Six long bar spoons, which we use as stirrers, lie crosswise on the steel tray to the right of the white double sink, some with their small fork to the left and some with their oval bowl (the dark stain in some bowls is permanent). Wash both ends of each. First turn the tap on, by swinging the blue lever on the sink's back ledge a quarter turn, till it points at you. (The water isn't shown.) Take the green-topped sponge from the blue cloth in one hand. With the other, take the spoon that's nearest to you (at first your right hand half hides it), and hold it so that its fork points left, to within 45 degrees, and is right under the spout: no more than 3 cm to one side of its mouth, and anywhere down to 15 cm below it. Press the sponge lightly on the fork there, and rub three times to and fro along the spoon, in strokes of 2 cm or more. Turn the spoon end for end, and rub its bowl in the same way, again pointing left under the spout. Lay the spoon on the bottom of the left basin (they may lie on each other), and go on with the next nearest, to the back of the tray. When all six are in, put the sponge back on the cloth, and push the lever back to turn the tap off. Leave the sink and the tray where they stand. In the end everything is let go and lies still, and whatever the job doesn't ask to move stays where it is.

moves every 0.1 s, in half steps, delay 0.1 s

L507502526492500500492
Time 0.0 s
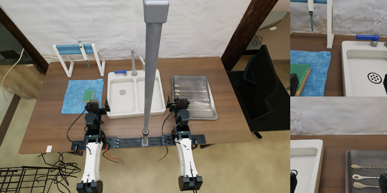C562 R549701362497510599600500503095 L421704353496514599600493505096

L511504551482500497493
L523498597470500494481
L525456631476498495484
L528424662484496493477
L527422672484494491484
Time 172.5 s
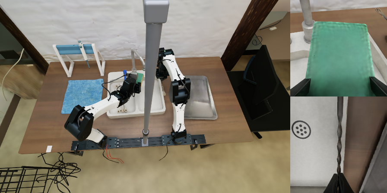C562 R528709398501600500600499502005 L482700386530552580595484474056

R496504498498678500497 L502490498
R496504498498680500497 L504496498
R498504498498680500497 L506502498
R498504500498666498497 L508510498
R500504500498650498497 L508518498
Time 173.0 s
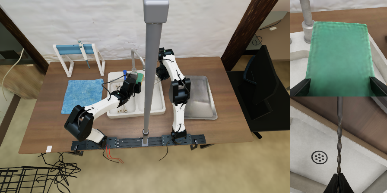C562 R527709398499600499551500414005 L482700386531552580595484474056

R500504500500604498497 L508518498
R500504500500564498497 L506512498
R500504500500534498497 L506502498
R500504498500518498497 L506498498
R500504498500510496497 L506500498
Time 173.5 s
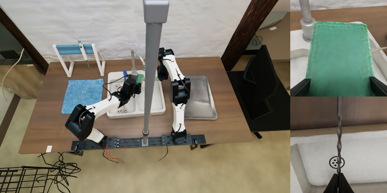C562 R527709398499600499502499400005 L482702386531552580595484474056

R500504498498506496497 L504500498
R502504498 L504500498
R502504496 L504502498
R502504496 L504502496
R502504496 L504500498
R502504498 L504502498
R502504496 L504502496
R502504496 L504500496
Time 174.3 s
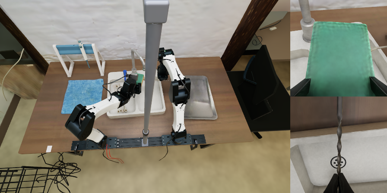C562 R527709398499600499499499400005 L482702386531552580595483474056

R502502498 L504500496
R502504496 L504502498
R502504498 L504500498
R502504496 L504500498
R502504496 L504500498
R502504498 L504500496
R502504498 L504500498
R502504496 L504500498
R502504496 L504500498
R502504498 L504500498
R502504498
R502504496
R502504496 L526542495500504500490
R502504496 L550582493500506498490
R502504498 L579584492
R502504498 L592556497
R488502495 L536534496
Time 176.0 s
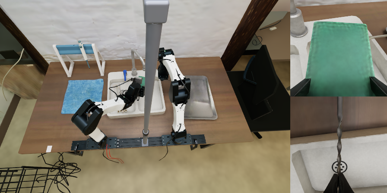C562 R530709398504600500497500400005 L490710386532549581595484472056

R480504493495498510497 L482534493492504500490
R476504493495498512497 L430538492488504501490
R478504495497498512497 L408540489488504503490
R482504495497498510497 L455540488486502507490
R490504495498500506497 L515536485486502509490
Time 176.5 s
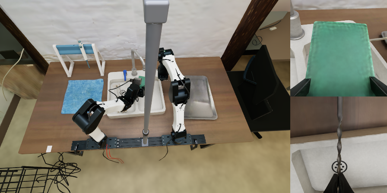C562 R529709398503600500498500400005 L488711386536545582593480471056

R492502496 L561530485485502511490
R492502496 L585526486488502509490
R490502493496498506497 L531532486486504507490
R488502493498498508497 L465540488486502507490
R488502495498498508497 L418544490486500507490
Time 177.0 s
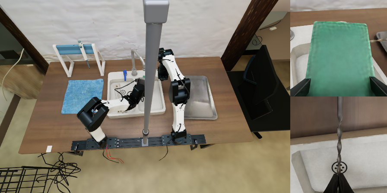C562 R529709398504600500498500400005 L496710386536544582593481470056

R488502497498498508497 L396548489484500509490
R490498497498498506497 L450540489486500509490
R492498498 L513534487486502509490
R494498498 L561528483488504509490
R494498500 L585524484488504509490
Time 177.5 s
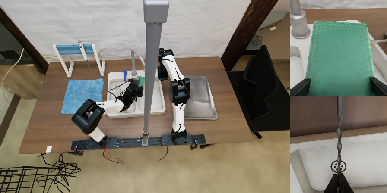C562 R529709397503600499498499400005 L488711387534545583594481472056

R490498499500498506497 L533528486486502507490
R490498499500498506497 L468536490486500507490
R488498499500498508497 L418542492486500507490
R488498499500498508497 L396546491486500507490
R490498499500498506497 L448540489486500509490
